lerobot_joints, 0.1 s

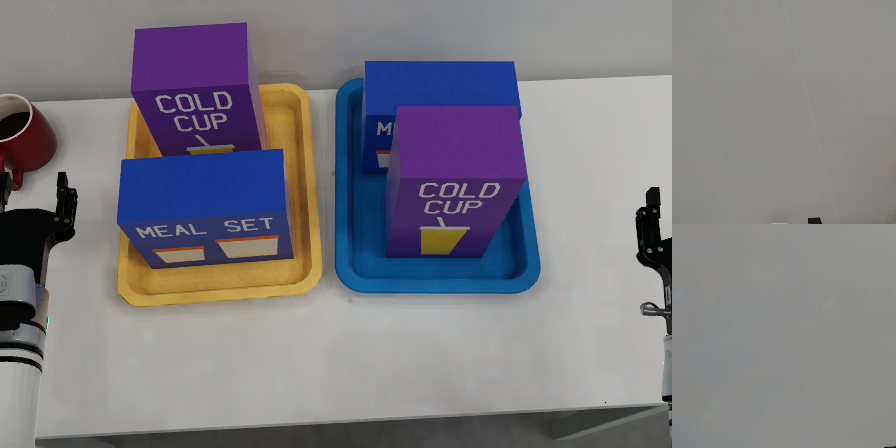R joints -11 101 38 65 -117 -71 -31, 359 -354 207, 98 -16 12, -17 -98 12, 50. L joints 12 -110 -65 -78 118 26 47, 445 335 174, 98 9 -16, 6 -98 -21, 51. Camera 98 24 772, 42 -3 -91, -7 -100 0
{"right_j1.pos": -11.2, "right_j2.pos": 101.4, "right_j3.pos": 38.4, "right_j4.pos": 65.3, "right_j5.pos": -116.9, "right_j6.pos": -70.9, "right_j7.pos": -30.5, "right_grip.pos": 81, "left_j1.pos": 12.2, "left_j2.pos": -110.0, "left_j3.pos": -65.1, "left_j4.pos": -77.9, "left_j5.pos": 118.4, "left_j6.pos": 26.0, "left_j7.pos": 46.6, "left_grip.pos": 82}

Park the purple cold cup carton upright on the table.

{"right_j1.pos": -14.3, "right_j2.pos": 92.5, "right_j3.pos": 39.8, "right_j4.pos": 80.7, "right_j5.pos": -112.6, "right_j6.pos": -57.8, "right_j7.pos": -41.2, "right_grip.pos": 81, "left_j1.pos": 17.7, "left_j2.pos": -117.4, "left_j3.pos": -78.0, "left_j4.pos": -91.6, "left_j5.pos": 115.2, "left_j6.pos": 1.8, "left_j7.pos": 64.4, "left_grip.pos": 80}
